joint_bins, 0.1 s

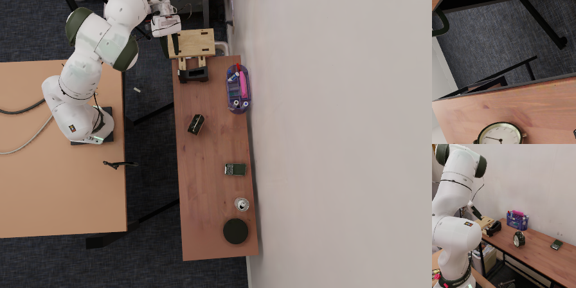R joints 24 38 36 -105 -49 78 -33, 374 277 177, 5 -85 -53, 41 50 -76, 82. Camera 510 -334 1456, 2 14 -99, 100 -9 1

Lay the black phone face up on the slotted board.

112 116 124 119 140 143 140 239
